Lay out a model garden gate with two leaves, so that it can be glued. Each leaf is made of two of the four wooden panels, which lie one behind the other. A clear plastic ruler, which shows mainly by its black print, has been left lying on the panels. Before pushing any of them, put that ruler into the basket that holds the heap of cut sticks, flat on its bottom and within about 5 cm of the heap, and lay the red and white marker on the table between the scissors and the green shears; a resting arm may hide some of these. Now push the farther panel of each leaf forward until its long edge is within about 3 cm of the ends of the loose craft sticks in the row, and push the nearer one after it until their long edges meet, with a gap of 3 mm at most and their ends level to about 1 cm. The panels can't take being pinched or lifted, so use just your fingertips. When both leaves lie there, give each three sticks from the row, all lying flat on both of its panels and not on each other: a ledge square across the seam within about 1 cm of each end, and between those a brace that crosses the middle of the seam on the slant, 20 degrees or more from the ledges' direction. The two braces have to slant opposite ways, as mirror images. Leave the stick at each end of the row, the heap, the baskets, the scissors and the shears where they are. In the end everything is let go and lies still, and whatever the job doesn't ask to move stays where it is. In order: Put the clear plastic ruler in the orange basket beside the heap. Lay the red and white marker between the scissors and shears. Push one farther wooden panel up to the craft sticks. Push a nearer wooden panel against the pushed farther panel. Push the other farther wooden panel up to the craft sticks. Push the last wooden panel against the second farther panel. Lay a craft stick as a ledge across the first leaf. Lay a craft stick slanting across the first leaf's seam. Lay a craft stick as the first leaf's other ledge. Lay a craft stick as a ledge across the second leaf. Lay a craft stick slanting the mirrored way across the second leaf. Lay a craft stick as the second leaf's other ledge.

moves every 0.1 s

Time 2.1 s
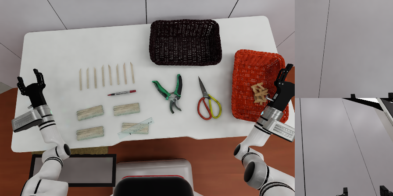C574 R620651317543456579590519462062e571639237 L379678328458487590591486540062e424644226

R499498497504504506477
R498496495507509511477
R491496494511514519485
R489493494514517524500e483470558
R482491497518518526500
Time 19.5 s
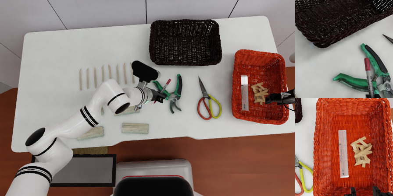C574 R607675295501600509599500489035e614596236 L512700312540586532583481447009e435628256

L570500483495475494491e560501499
L569501484495474494491e564490500
L555509489497484497491
L543519489499494499491
L524521495
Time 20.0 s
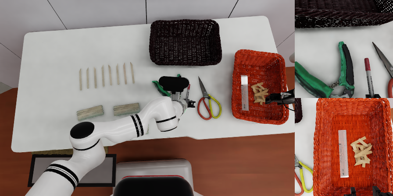C574 R607675295501600509599500489035e614596236 L537705306534586537594472479009e459623258

L515514502
L507509503
L504505503
L502503501
L502500501
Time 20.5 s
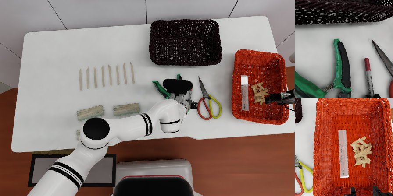C574 R607675295501600509599500489035e614596236 L540711307534586538594473478009e466617260

hold
hold
hold
hold
L500500500500500499514
L500500500500500500508
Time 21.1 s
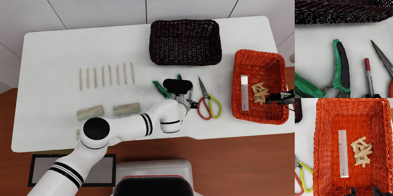C574 R607675295501600509599500489035e614596236 L541710307535586538593472478013e466616260

L499500501500500500505
L498501501
L498501500
hold
L495489501
L492477502
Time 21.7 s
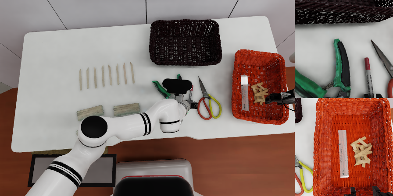C574 R607675295501600509599500489035e614596236 L540708306534586538594472478015e464615262

L478469502498498502540
L463469499495496504540
L445480494491494506535e464475521
L436491490489492508516e463479517
L432497490488491510506
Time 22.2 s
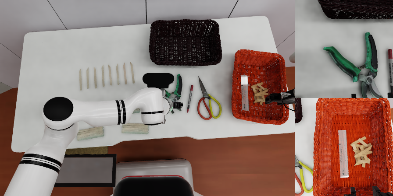C574 R607675295501600509599500489035e614596236 L520699301524593529597479488060e450606270

L434499488487490509500
L434503487488491508500
L434506487488491508500
L437509487489492508500
L440510488489492508500
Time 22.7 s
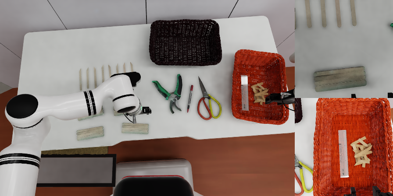C574 R607675295501600509599500489035e614596236 L484702291505600507600494508061e433603270

L456508490492494506500
L470506495495495504500
L488502498497498501500
L496500500
hold
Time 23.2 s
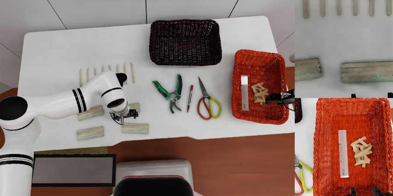C574 R607675295501600509599500489035e614596236 L473705289500600500599500513061e428604269

L502499501
L502499501
L502499501
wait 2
L501509501
L501518501
L500519499
L501514498
